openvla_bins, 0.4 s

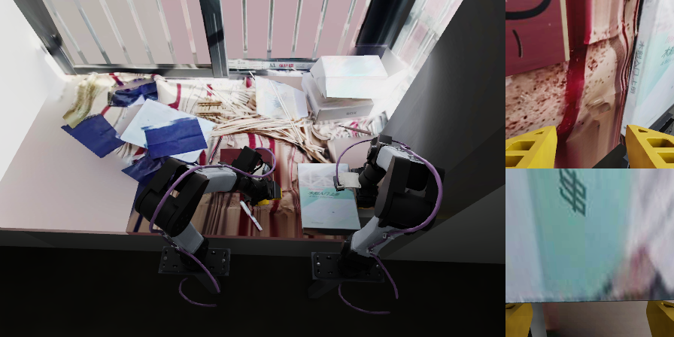R 357 82 976, -3 49 87, 0 -87 49, 74. L 65 100 948, 67 40 63, 74 -35 -57, 43. Camera 907, 0 -51 -86

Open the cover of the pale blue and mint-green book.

93 127 128 129 125 129 204 128 128 128 128 128 128 115
